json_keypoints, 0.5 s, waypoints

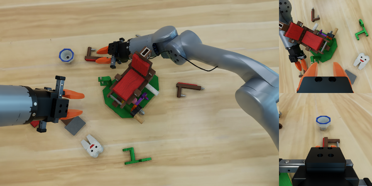R 499 106 27, 13 86 -50, 99 -15 0, 25. L 282 121 247, 19 -53 -83, -90 24 -36, 26. Camera 138 1 756, 30 -2 -95, -8 -100 0
{"right": {"points": [483.9, 3.1, 86.7, 477.4, 109.3, 26.8, 521.5, 102.5, 26.7]}, "left": {"points": [259.5, 184.6, 346.3, 261.6, 126.7, 238.7, 303.3, 115.5, 255.5]}}

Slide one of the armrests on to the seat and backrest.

{"right": {"points": [486.2, 16.0, 69.1, 480.7, 122.1, 9.2, 523.6, 115.3, 9.0]}, "left": {"points": [259.7, 184.9, 346.6, 262.0, 126.9, 239.0, 303.0, 115.8, 255.6]}}
